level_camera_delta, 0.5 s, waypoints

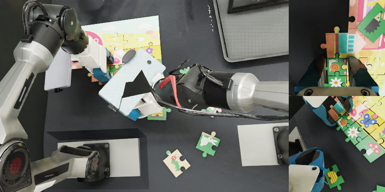R -148 657 117, -60 79 8, 54 33 78, 0. L -215 685 229, 0 100 0, -4 0 100, 46. Camera 703, -16 96 21, 99 16 0

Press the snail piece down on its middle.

R500500500500500500500 L496481506508497498499
